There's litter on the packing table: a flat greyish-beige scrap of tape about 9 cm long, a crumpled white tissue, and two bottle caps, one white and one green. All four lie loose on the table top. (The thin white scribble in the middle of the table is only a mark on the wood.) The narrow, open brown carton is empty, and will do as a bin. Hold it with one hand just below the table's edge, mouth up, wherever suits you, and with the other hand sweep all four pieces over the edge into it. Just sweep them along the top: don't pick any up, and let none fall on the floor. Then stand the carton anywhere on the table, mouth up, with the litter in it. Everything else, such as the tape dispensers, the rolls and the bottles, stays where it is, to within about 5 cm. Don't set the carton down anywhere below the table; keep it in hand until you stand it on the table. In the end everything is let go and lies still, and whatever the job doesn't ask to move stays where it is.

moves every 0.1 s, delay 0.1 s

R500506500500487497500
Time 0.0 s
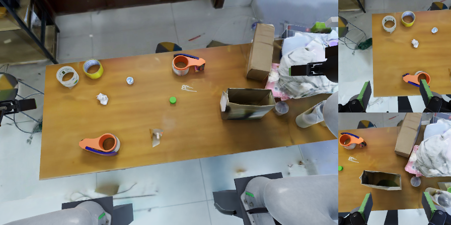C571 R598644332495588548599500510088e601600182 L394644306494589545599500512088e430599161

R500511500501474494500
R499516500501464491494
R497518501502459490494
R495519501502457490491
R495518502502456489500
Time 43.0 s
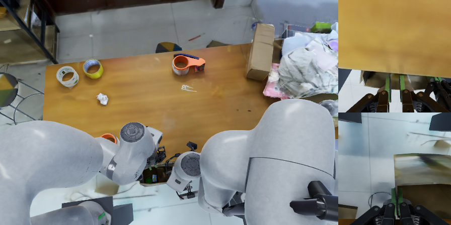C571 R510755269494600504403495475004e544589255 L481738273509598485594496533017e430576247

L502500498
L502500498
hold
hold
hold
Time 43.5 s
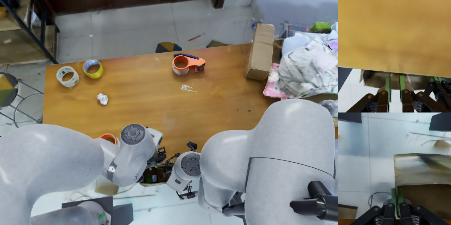C571 R510755269494600504403495475004e544589255 L482738273509599485594496533017e431576244

L498490506
L495480513
L482470528499499501500
L469463542500498502500
L457461558501495503505
L451461566501493503505
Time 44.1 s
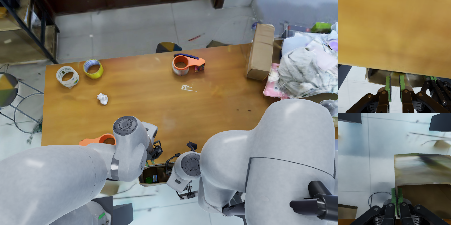C571 R510755269494600504403495475004e544589255 L475730280510598485592497539018e435574233

L448468570500490501506
L446477570498488499500
L444487570496488498500
L445495569495487497500
L450500570494486494500
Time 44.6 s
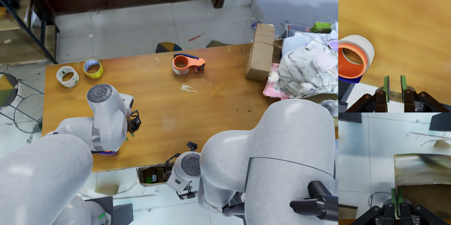C571 R510755269494600504403495475004e544589255 L453721306504600491585501553023e434574230

L455503571494485492500
L455505573495485491500
L453507573495485492500
L452507569495486494505
L451508566495487495505
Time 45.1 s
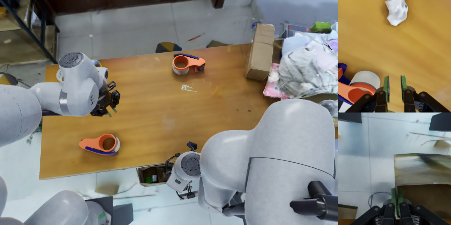C571 R510755269494600504403495475004e544589255 L435719332510599491573499568024e414577249

L460508552496490497505
L468509540496493498500
L479509524496496499500
L485509512496498500500
L488509506496499501500
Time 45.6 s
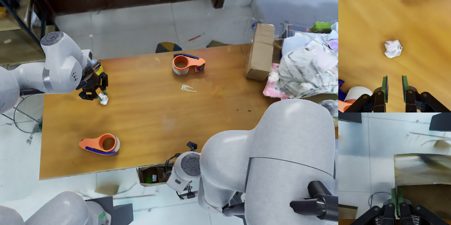C571 R510755269494600504403495475004e544589255 L427719346514599492566497575028e403582259

L487509503496500501500
L486509502496500501500
L485509502497500501500
L487509503
L493508503
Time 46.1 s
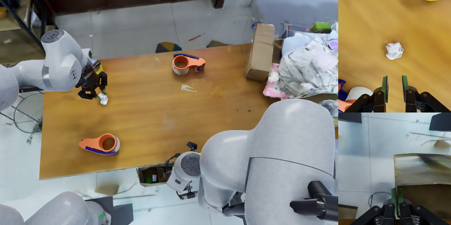C571 R510755269494600504403495475004e544589255 L425720346512599490566500575028e402583260

L498505502
L501502501
hold
L500497499
L500496499
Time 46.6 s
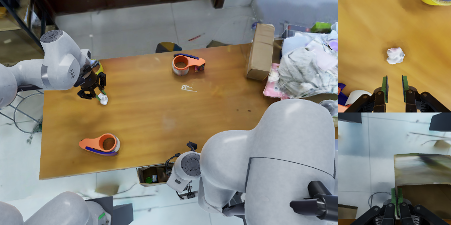C571 R510755269494600504403495475004e544589255 L424722347514598488566500575028e399585262

L500496498
L500497498
L499497498
L498497498
L498497498
L498498497
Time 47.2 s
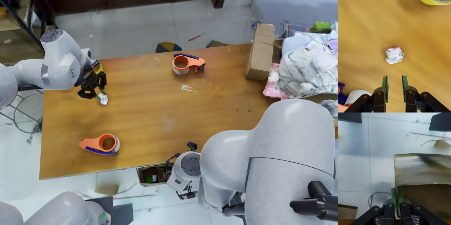C571 R510755269494600504403495475004e544589255 L425722347513598489566500575028e400585262

L499499497
L500500497
L500501497
L501502497
L501502498
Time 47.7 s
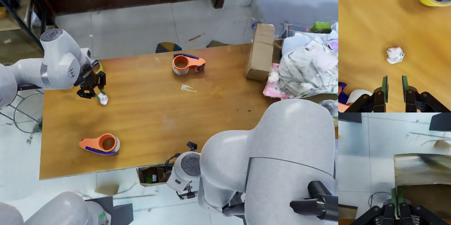C571 R510755269494600504403495475004e544589255 L424721347513599488566500575028e400585261

L500501499
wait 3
L492502509
L483504517
L471511529
L461518541500502499500
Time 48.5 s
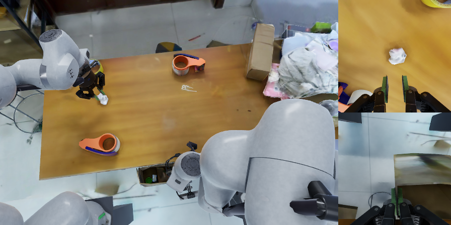C571 R510755269494600504403495475004e544589255 L421721348512599489565501576028e399586263

L468535538499503498500
L480552531498503497500
L494558521497503496500
L502556515498503497500
L504540513499503498500
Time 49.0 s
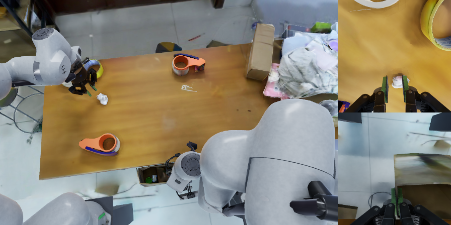C571 R510755269494600504403495475004e544589255 L412732355512599489565501576028e393592269

L503525512
L506513507
L509507502
L514506496
L518505491
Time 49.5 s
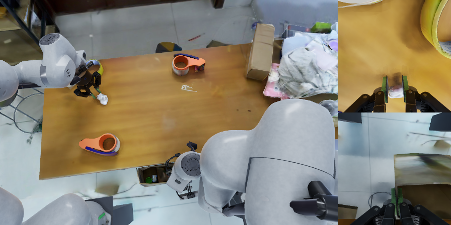C571 R510755269494600504403495475004e544589255 L415737356514598488566500575028e392596273

L523504484500502501500
L526503478
L530501473500503501500
L533500469500503501500
L536500466500503501500
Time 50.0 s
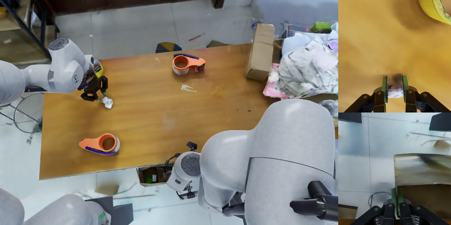C571 R510755269494600504403495475004e544589255 L424738349513598488568500573028e396594272

L538500464500503501500
L539500463500504500500
L539500463501504500500
L539499463501504500500
L538499463500504500500
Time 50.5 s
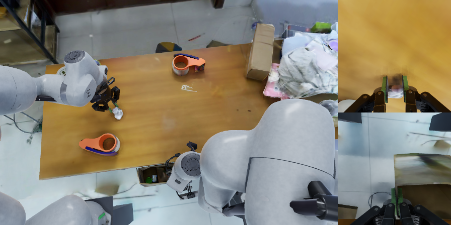C571 R510755269494600504403495475004e544589255 L438738336512598487572500569028e401589268

L538498462500504500500
L538498462500505500500
L538498462501505500500
L537498462501505500500
L536498462501506500500
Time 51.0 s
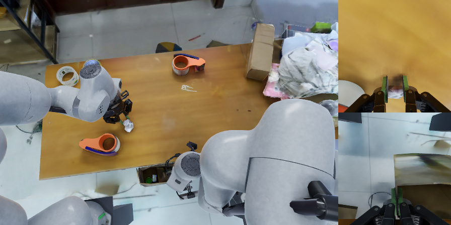C571 R510755269494600504403495475004e544589255 L451738321511598486577500564028e408585265

L536498462501506500500
L535497462501507500500
L535497462501507500500
L534497461502508499500
L533497461503509499500
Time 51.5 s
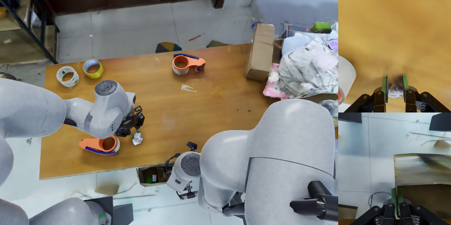C571 R510755269494600504403495475004e544589255 L463738305511598484583500556028e414582261

L532497460503511498500
L530496460503512498500
L528496463503513499500
L525497465502514499500
L522497469502514499500
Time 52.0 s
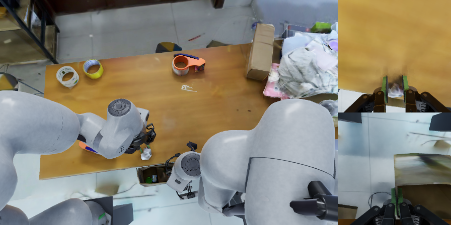C571 R510755270494600504403495475004e544589255 L474738289510598484589498545028e419580257

L521497471502514499500
L519497474502511499500
L517497474503508499500
L516497475503505499500
L515498475503504499500
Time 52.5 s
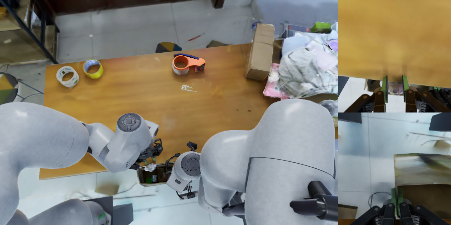C571 R510755270494600504403495475004e544589255 L479738276509598483594498535028e423578253

L511498485503503499500
L508498494502502499500
L507497501
L508497504
L508497505
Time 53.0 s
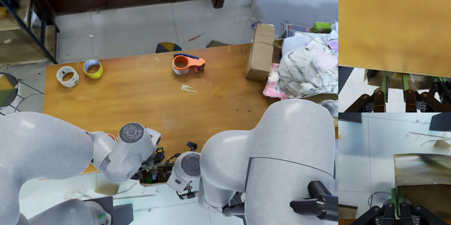C571 R510755270494600504403495475004e544589255 L480738271508598483594498533028e425577251

L508497505
L508497504
L507497503
L505498503
L503498503
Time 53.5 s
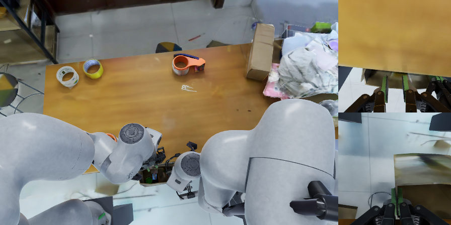C571 R510755270494600504403495475004e544589255 L481737272509598484594497533028e425577251

L502499503
hold
hold
hold
hold
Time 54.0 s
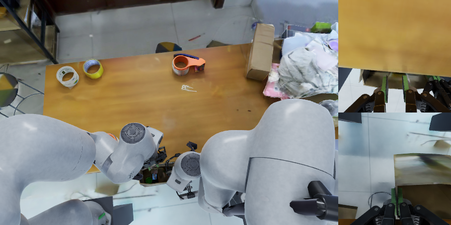C571 R510755270494600504403495475004e544589255 L482737273509598485594496533028e426577250

hold
hold
hold
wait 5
L499491505
L496483511
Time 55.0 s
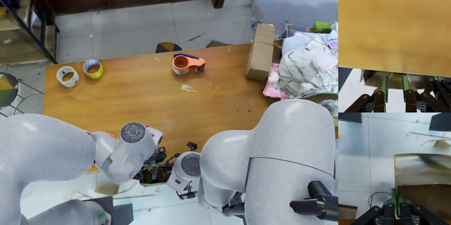C571 R510755270494600504403495475004e544589255 L482737273509598484594497533028e425576249

L484470520501499501511
L470463529503499502511
R501495490 L452455536504498504518e423496463
R503491480 L439446542505498504508e402502457
R504476475499500499496 L431436548506496503516e386509449
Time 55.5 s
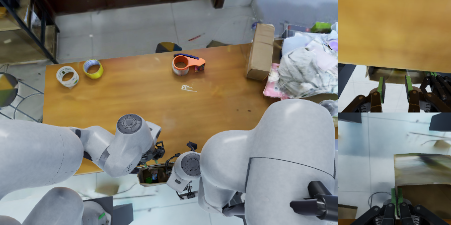C571 R510754269493600504403495476004e547587254 L476730277506598482595500530047e414575242

R506461471 L430425553507495500508e376517440
R510438476498500498496 L428417558508494498516e376524431
R511419481498500498496 L428413560509493497508e388529426
R512406486 L433417555509492497516
R513400489498500499496 L443428545509494497508
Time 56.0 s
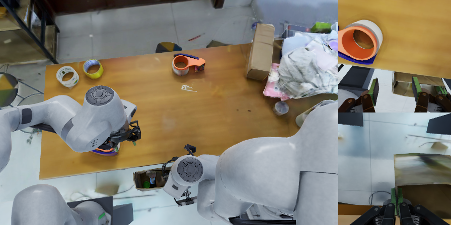C571 R508737264496600503403496476004e567578249 L451708294503599484594502534063e388579229

R513399489498499499496 L448438540509497500516
R513402490 L448443541508498503509
R510408500499498500496 L448447541508499504515
R506414510 L448450541508499505506e491509481
R499440538e542509495 L456459534507499505508
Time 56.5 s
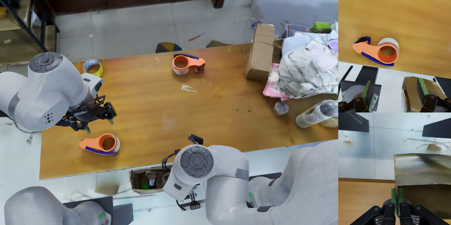C571 R510702262496600499403496477004e607573245 L434688305506599487593499537086e373586216

R492463563e502500499 L464467527507499504500
R488486584 L475478519506499503500
R487500595502499496496 L482486514506499503500
R486509592503499494496 L486490511505499503500
R483516588504499493496 L487491510505499503500
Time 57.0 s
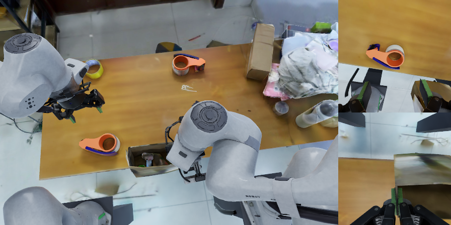C571 R509691285491599495403490477004e613574245 L429682310505599489593500537088e372587214

R484529567505498493496 L488491510505499503500
R486540548505498494496 L488491511506499503500
R490542529504498494496 L490492509505499502500
R492539516503498495496 L493494505504498501500
R493531510502498496496 L497496502
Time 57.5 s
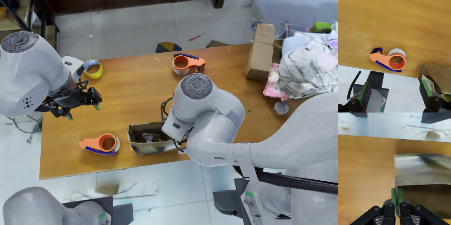C571 R508702301495600498403494477004e598572250 L426680312503600493593500537088e372587213

R492525507501498498496
R492517506 L502501499
R493511505 L503503499
R493508504501499498540 L503503498
R493506504501499498540 L503503498
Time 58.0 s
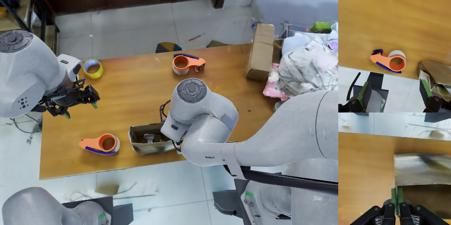C571 R507706302495600498403495476005e591572252 L425679313503600494592500538088e371587212

R493505504501499498540 L502503499
R495507503501499498527 L502503500
R497508502501499498514 L501502501
R499509502 L501501501
R499507502 L501501502
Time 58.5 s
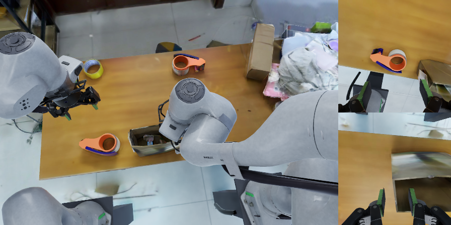C571 R506707302495600499403495475045e590572252 L425680312503600494592500538088e371587212

R500504502 L501500502
R500501502 L501500502
hold
R501498500
R501498499
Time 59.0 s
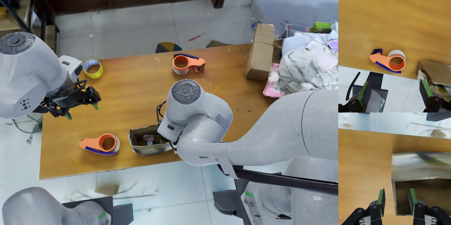C571 R505708303497600500403497475045e587572253 L426680312503600494592500538088e371587212

R501498499
R501488499500500500505
R501478499500500500505
R502461501500500500516
R503445502499500499511
R503435515500500499523
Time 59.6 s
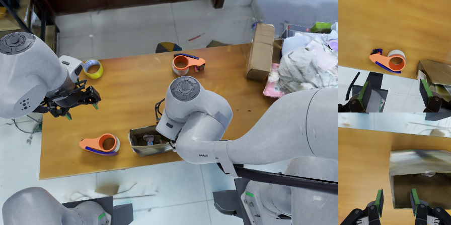C571 R504703304497600499403496475062e590572252 L426680312503600494592500538088e371587212

R503431529501500500513
R503439540501500499521
R505448546501500499510
R506463539501499498512
R505474530501499497500
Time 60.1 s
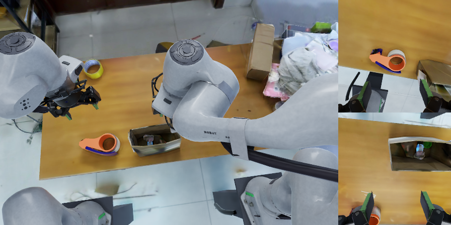C571 R502681316494600498403494476084e597572252 L426680312503600494592500538088e371587212

R505486517501499497500
R505495509501499496500
R506500505501499496500
R506502504501499496500
R506502504501499496500
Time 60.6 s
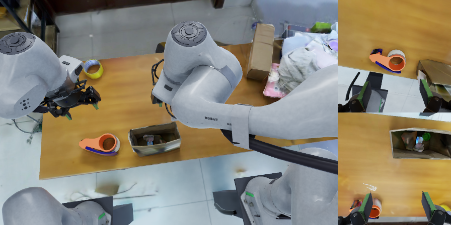C571 R502677319494600499403493476087e597572252 L426680312503600494592500538088e371587212

R506501504501499496500
R505500505501499497500
R504499505
R502499504
R501500502
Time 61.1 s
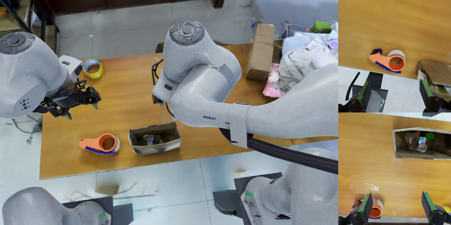C571 R503678320496600499403496475087e596572252 L426680312503600494592500538088e371587212

hold
hold
hold
hold
hold
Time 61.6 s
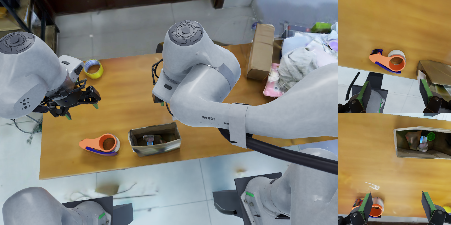C571 R503678320497600499403497475087e596572252 L426680313503600494592500538088e371587212

hold
hold
hold
hold
hold
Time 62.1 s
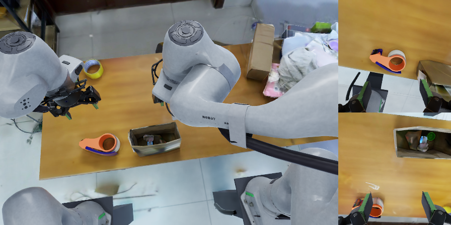C571 R503678320497600499403497475087e596572252 L426680313503600494592500538088e371587212

hold
hold
hold
hold
hold
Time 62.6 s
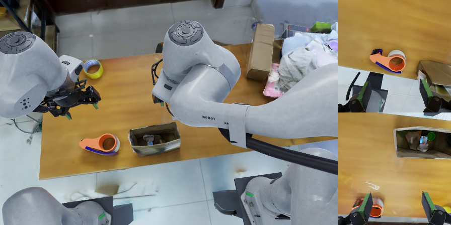C571 R503678320497600499403497475087e596572252 L426680313503600494592500538088e371587212

done
